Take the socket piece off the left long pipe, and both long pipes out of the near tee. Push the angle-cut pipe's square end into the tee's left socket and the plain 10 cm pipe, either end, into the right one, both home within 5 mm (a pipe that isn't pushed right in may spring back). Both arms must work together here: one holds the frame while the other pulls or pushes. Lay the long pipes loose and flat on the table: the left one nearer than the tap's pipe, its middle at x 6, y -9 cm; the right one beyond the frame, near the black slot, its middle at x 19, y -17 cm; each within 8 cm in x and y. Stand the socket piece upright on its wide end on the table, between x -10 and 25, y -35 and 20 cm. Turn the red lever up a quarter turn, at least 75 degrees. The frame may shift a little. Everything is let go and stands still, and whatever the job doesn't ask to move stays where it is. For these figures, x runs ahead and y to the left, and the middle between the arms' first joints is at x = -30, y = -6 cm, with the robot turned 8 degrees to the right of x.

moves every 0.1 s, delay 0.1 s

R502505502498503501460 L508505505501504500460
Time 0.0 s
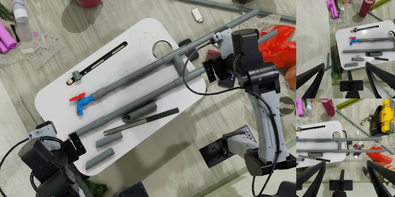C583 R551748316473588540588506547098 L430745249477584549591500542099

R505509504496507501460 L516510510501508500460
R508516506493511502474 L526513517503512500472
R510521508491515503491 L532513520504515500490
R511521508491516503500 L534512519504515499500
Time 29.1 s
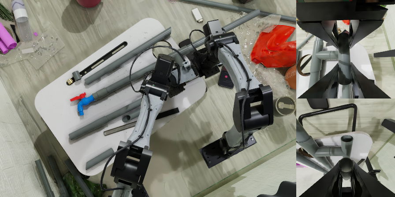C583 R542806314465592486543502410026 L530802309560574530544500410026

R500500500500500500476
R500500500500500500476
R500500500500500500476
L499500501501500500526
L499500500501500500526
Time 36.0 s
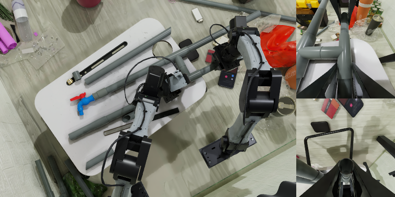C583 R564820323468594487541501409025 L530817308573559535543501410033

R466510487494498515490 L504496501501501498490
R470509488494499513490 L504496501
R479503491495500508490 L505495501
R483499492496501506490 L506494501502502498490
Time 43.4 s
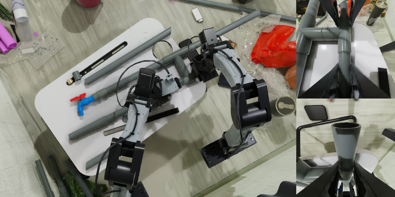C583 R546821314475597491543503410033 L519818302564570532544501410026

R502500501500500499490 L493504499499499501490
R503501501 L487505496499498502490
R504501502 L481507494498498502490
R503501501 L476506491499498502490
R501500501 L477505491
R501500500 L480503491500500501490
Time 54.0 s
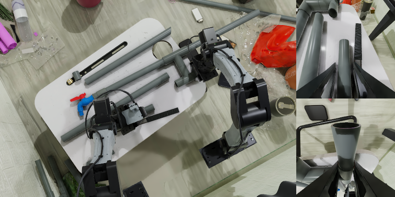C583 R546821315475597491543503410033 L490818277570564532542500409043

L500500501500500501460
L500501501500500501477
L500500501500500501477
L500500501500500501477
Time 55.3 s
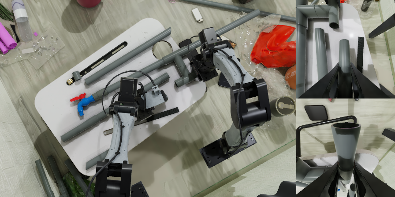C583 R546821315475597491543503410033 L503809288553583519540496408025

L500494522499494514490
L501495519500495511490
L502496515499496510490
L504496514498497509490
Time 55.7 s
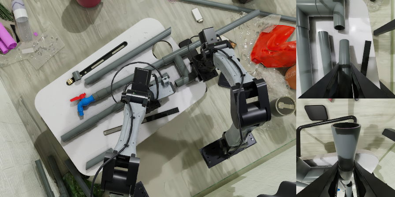C583 R546821315475597491543503410033 L506810293540590516543497410025

L504495514499498508490
L502494512501498506490
L501495511502498504490
L502496510502499503490
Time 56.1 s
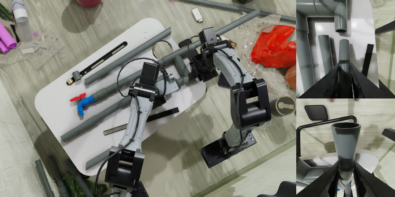C583 R546821315475597491543503410033 L508810295534593514544497410025

L503498510501499503490
L504498508
L502496507
L500494507
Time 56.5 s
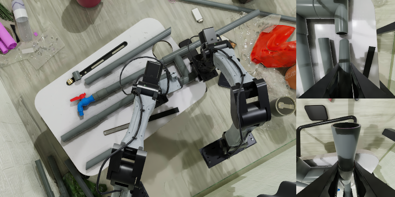C583 R546821315475597491543503410033 L510811296533594513544497410025

L498494506
L498494506
L498495505
L498495506
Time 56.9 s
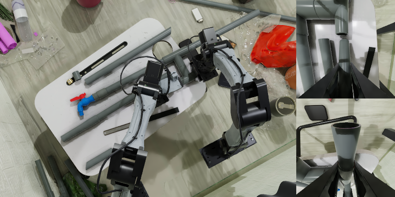C583 R546821315475597491543503410033 L510811297532594513544498410025

L499495505
L499497503
hold
hold
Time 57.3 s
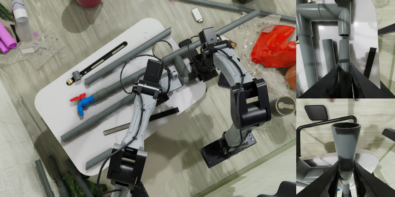C583 R546821315475597491543503410033 L510810298531594515544499410025

hold
L505500501
L510499503500500499490
L512499504
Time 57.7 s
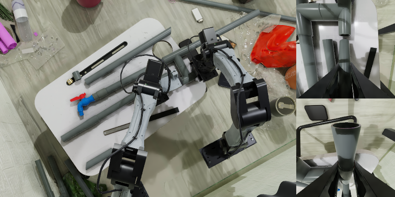C583 R546821315475597491543503410033 L510810298531594515545499410025

L512500504
L510499503
L508498502500500499490
R500500500 L507493502
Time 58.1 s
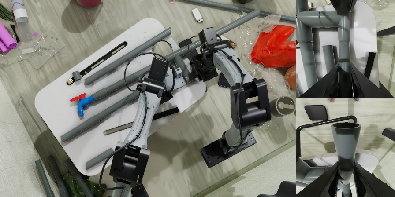C583 R546821315475597491543503410033 L513810299531594515544499410026

R499500499 L507489502
L507487502503501495490
L509486503505502491490
R499500499 L509488502507502487490
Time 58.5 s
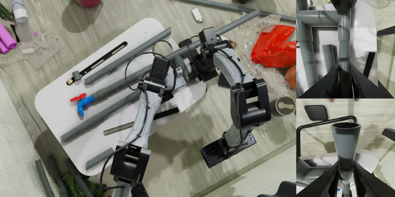C583 R546821315475597491543503410033 L513809299530594514545499411026

R498500498500500501490 L509489501509502483490
R498500498 L507488498510502480490
R498500497 L506489498511503478490
R497500497499499501490 L506490498511503476490
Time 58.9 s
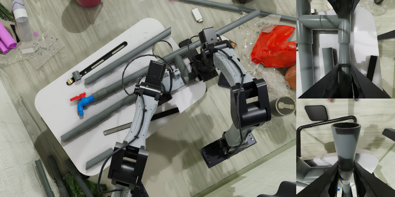C583 R546821315475597491542503409033 L514812300540589520545500411026

R497500496 L507492498512503475490
R496500497499499502490 L510496499512504475490
R495500496499498503490 L512498499512504475490
R495500496499498503490 L511495498508504481490
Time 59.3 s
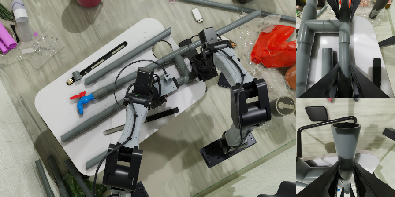C583 R546821315476597492541503409033 L514815301558576530545502411026

R494500494499498503490 L512495497505503485490
R493500494498497503490 L513496497504503487490
R493500494498497503490 L513497497503504487490
R493500494499497503490 L512497496502504489490
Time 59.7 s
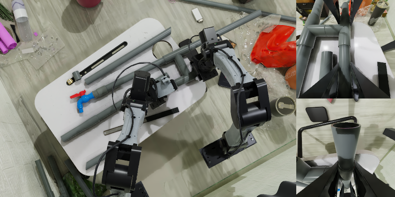C583 R546821315476597492541503409033 L515817301565567535545504411025

R491499493498497504490 L511493497501503492490
R489499492498497505490 L510490496500503494490
R489499492498497505490 L510489496500503495490
R489499492498497505490 L510491497501503494490
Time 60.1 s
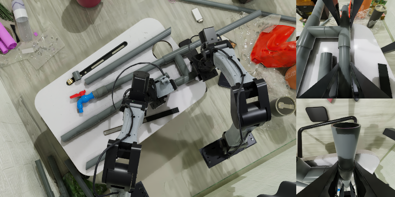C583 R546821315476597492541503409033 L516817302567565536545503411025

R489499492498497505490 L510493497502504493490
R489499492498497505490 L510494497502504493490
R489499492498497505490 L510494496502504493490
R489499492498497505490 L510494496502504494490
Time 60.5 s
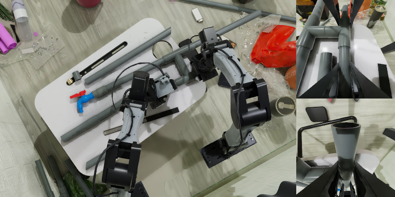C583 R546821315476597492541503409033 L516817302568565535545502411025

R489499492498497505490 L510494496502504494490
R489499492498497505490 L510493496502504494490
R489499492498497505490 L510493496502504494490
R489499492498497505490 L510493496502504494490
R489499492498497505490 L510494496502504494490
R495500496499498503490 L505497498501502497507
R500500501500500500490 L500500500500500500500
L500500500500500500518
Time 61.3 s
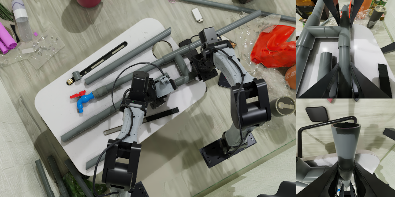C583 R546821315476597492541503409033 L516817302568565536545502411026

L501499501501500500518
L501499501501500499510
hold
hold
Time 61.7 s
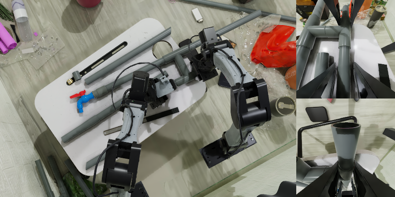C583 R546821315476597492541503409033 L516817302567565536545502411043

hold
L501488499
L501476499
L497462497
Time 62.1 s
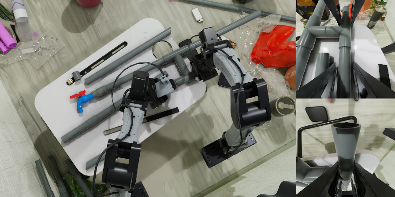C583 R546821315476597492541503409033 L516817302567565535545501411043

L495446500504501499500
L493439502507501499500
L482449498507501498500
L469464491506501498500
